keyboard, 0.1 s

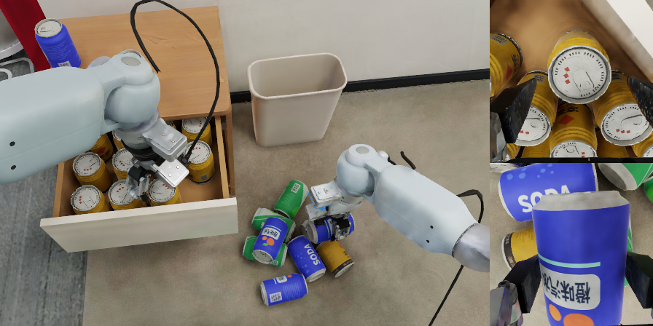R 217 1073 433, -6 100 -4, -29 2 96, 65. L -170 782 406, 0 100 0, -60 0 -80, 79. Camera 1193, 0 86 51, 100 0 0

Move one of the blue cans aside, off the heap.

R> r14 x41 L> r11
